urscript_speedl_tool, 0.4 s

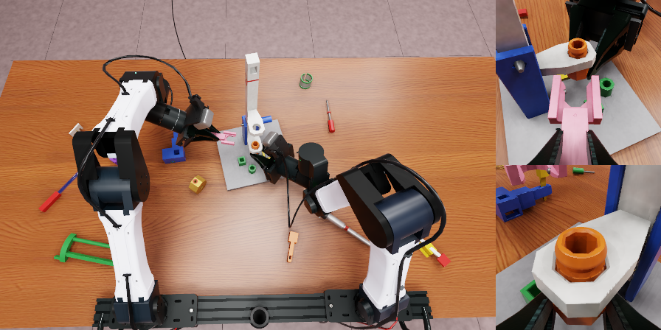R 30 735 336, -77 31 56, 59 1 81, 30. L -83 680 358, 85 51 -13, -15 0 -99, 15. Camera 795, 1 93 38, 100 -1 0

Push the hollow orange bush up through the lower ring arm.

speedl(in_tool([0.001, -0.003, 0.000, 0.00, 0.00, 0.00]), a=5) # right
rq_move(255) # right
speedl(in_tool([0.010, -0.011, 0.029, -0.14, -0.01, 0.07]), a=5) # left
rq_move(255) # left
